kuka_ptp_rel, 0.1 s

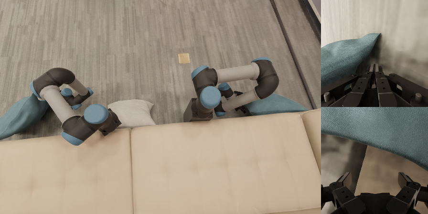R joints -347 5 121 -260 -133 -42, -11 -712 179, -65 -55 -53, -54 -17 83, 85. L joints -87 7 81 -207 -50 40, 343 912 34, -6 74 -67, 5 -67 -74, 1. Camera -294 10 1534, 30 -5 -95, -15 -99 0

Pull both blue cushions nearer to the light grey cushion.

R: PTP_REL {A1 -0.02, A2 -0.63, A3 -0.30, A4 1.26, A5 0.27, A6 0.35}
L: GRIP(0.0)
